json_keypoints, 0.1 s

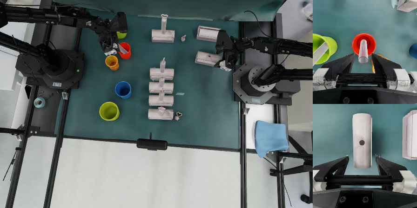R 102 -278 46, 6 41 -91, 99 -14 0, 65. L 107 196 94, 4 -34 -94, -97 -24 5, 39. Camera -315 -9 901, 20 1 -98, 8 -100 1
{"right": {"points": [95.6, -327.7, 155.0, 60.5, -272.2, 46.0, 144.4, -284.4, 45.7]}, "left": {"points": [102.7, 236.9, 206.3, 78.6, 188.8, 95.0, 136.2, 202.8, 92.3]}}

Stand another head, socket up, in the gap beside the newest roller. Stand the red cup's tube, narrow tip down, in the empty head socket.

{"right": {"points": [96.6, -327.6, 155.3, 80.8, -275.0, 46.2, 125.8, -281.2, 46.2]}, "left": {"points": [102.7, 237.7, 206.0, 97.7, 193.5, 94.1, 117.1, 198.2, 93.1]}}
